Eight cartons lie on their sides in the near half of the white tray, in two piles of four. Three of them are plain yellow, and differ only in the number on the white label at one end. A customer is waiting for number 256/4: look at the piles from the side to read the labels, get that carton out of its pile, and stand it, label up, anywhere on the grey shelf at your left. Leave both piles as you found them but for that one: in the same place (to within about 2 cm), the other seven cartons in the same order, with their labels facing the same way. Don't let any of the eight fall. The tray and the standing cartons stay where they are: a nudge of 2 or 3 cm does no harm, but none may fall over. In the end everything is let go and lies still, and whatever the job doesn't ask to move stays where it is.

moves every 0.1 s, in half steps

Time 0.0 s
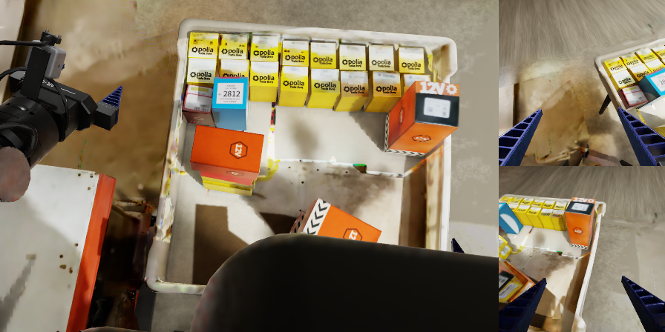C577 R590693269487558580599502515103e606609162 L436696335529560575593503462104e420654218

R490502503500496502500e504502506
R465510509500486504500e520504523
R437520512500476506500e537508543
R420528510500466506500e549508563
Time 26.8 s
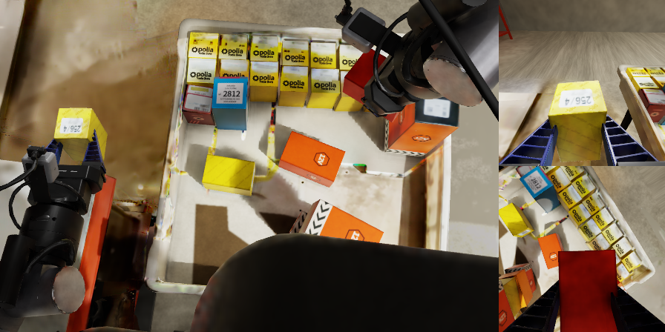C577 R548683325479594526561492579057e602612260 L424712315501524597600498500050e418648199

L421538435512454495490e551516478
L431536425510458497490e549512479
L440532420508462499490e547510481
L450526421506466502490e541508483
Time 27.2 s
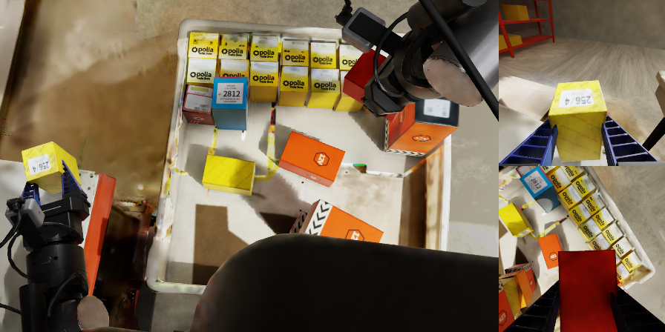C577 R548683325479594526561492579057e602612260 L411718300472516595595494529050e428651195

L461520427504470504490e535506487
L471516436502476504490e529504490
L485512451500484502490e522502492
L492508470500492502490e512502495
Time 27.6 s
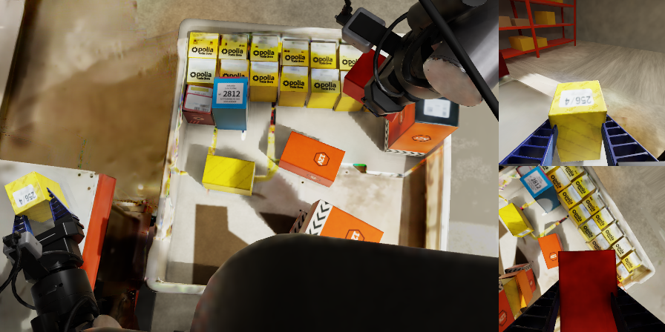C577 R548683325479594526561492579057e602612260 L405721289457514589590495544050e434652192

L497504488e504502500
hold
hold
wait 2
L500508502
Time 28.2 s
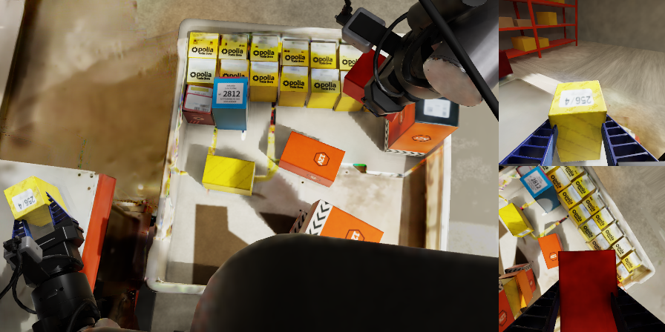C577 R548683325479594526561492579057e602612260 L405721288457514589590496544050e434652193

L500518502
L502518502
L502514500
L502506500500500500540e485502513
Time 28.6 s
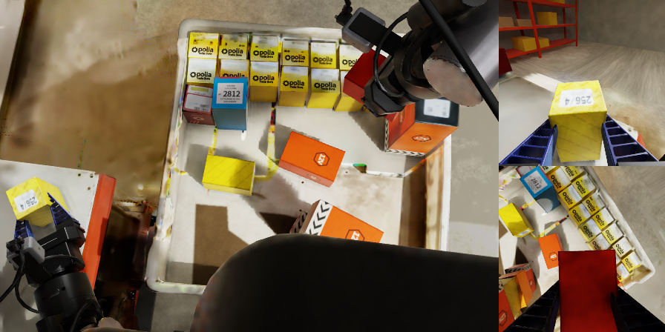C577 R548683325479594526561492579057e602612260 L405724288456513589589496545053e434653196

L502502500500500500540e481500509
L504502502500502500536
L504504500498500500516
L502504498
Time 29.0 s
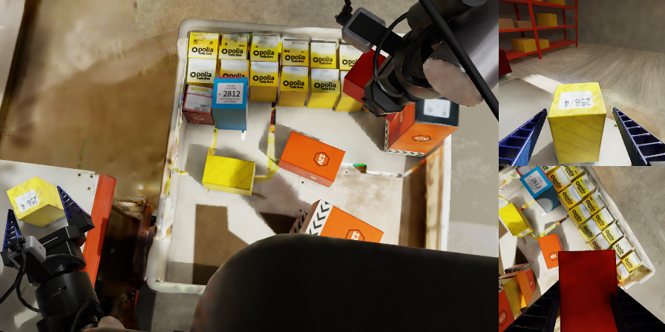C577 R548683325479594526561492579057e602612260 L405723288457512589590496544091e432653196

L500504498
L503478488e480484475
L509452479e475468452
L520428471
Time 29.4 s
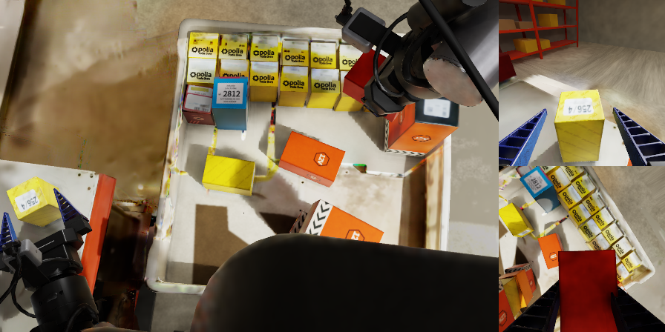C577 R548683325479594526561492579057e602612260 L406717286456513589589497545091e429649191

L522418464
L510448475
L504484494
hold
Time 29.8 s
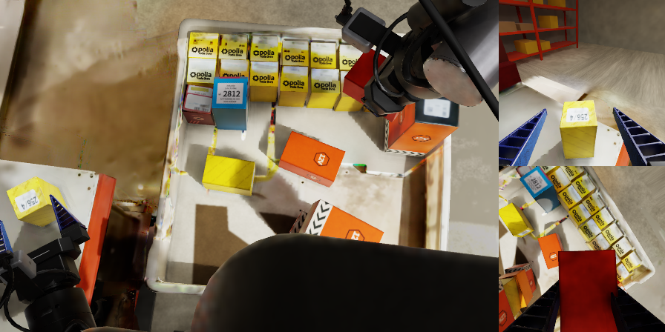C577 R548683325479594526561492579057e601612260 L408709282456513589589496545091e429644182

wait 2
R484514497498496502490e492506503
R443550490495488508490e473522512
R392594476491480515490e446540524
R353626458489472515490e420552528
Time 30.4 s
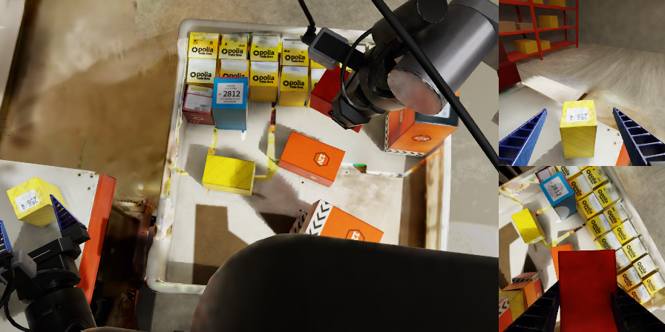C577 R532697322470593520552499585057e594617263 L408709282456513589589496545091e429644182

R337640441491468513490e400558527
R337638431497466512490e391556518
R353624428503464510490e392548508
R375602435506466506490e400538501
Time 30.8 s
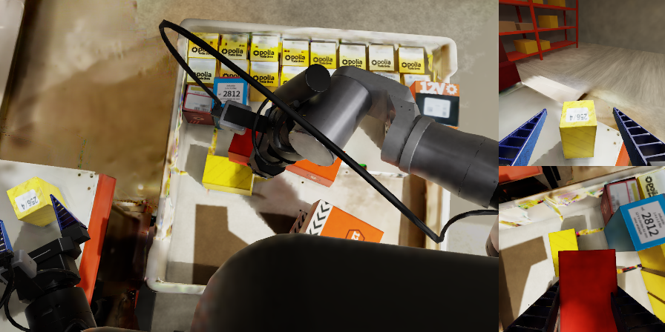C577 R499723308458590509528503596057e573628266 L408709282456513589589496545091e429644182

R408572450508474503490e420526498
R448540474506484502490e452514497
R483516493502494500490e480504499
R496502502
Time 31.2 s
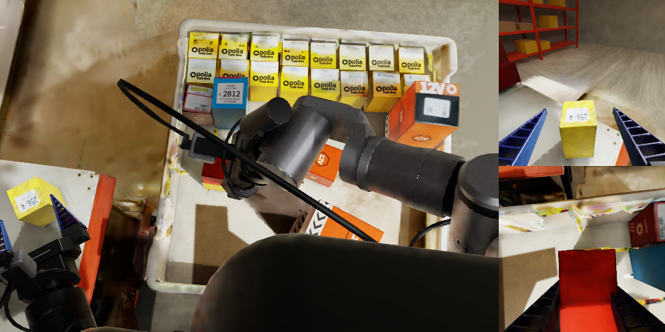C577 R489731303456589508518500598057e563631266 L408709282456513589589496545091e429644182

hold
hold
hold
R498502500
R498506500
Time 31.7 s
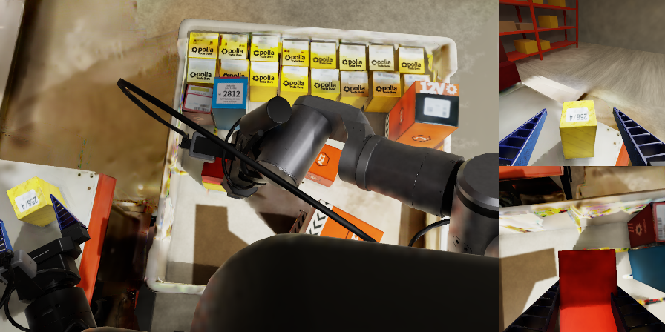C577 R489731303456589508518500598057e563631266 L408709282456513589589496545091e429644182

R500506498
R500504498500500500540
R500502498500500500540
R500500498500500500539
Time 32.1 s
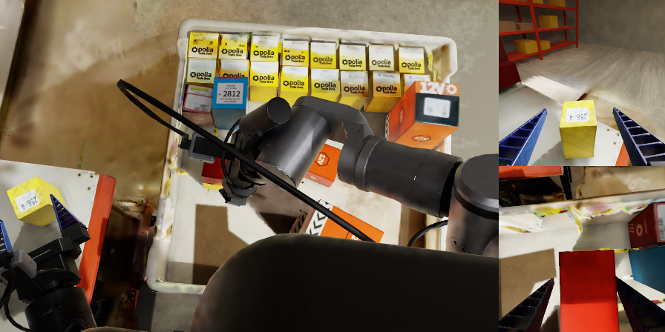C577 R489732303455589508518500598089e563631265 L408709282456513589589496545091e429644182

R502500498500500500519
R502502498500500500505
hold
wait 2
R514492501498502498500e512498501
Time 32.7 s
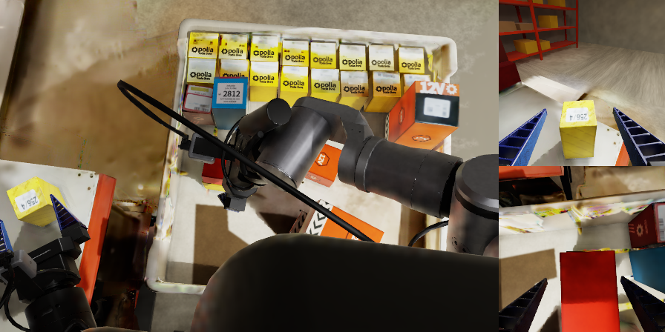C577 R489731303456589508518500598101e564631265 L408709282456513589589496545091e429644182

R549468507492502497500e544492501
R585434516490502495500e576484499
R606410523492500495500e592476494
R600406521496498494500e584474490
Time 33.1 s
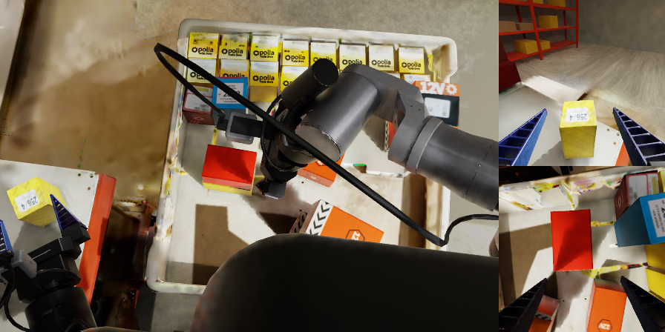C577 R508718306461592503519505598101e577628265 L408709282456513589589496545091e429644182

R569432513498498496500e555482490
R524470504e522494494
R502492500
hold
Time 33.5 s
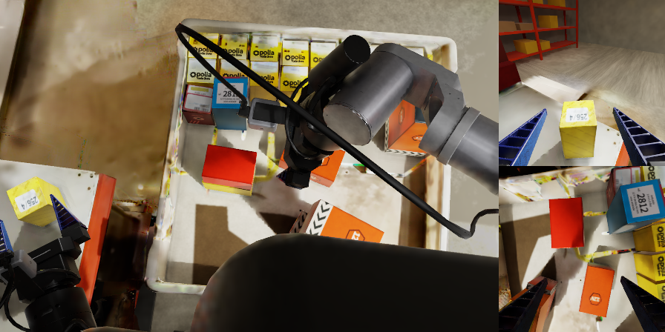C577 R514712308462592502518505598101e583627263 L408709282456513589589496545091e429644182

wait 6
R500514504500502502500e498508496
R507550514501510508500e495526484
R524594522503520514500e494544468
R552626520505526512500e491556459
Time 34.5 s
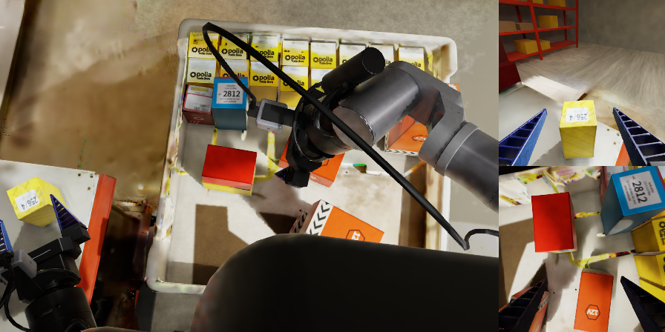C577 R516724311455589508525504597101e582632260 L408709282456513589589496545091e429644182

R573636511508526505500e489556455
R578622498508524499500e489548457
R560580492504516496500e492530472
R528534494500508498500e495512488
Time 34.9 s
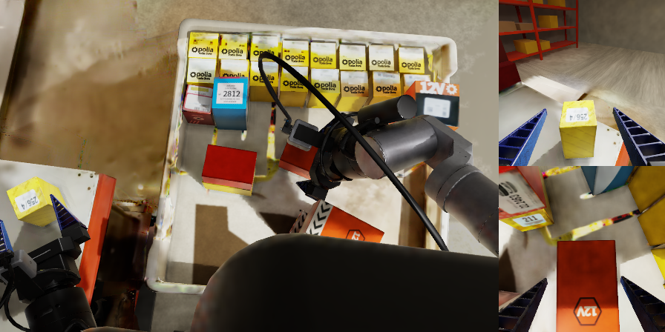C577 R529745311456588517538500593101e581640253 L408709282456513589589496545091e429644182

R506506504
hold
hold
hold
hold
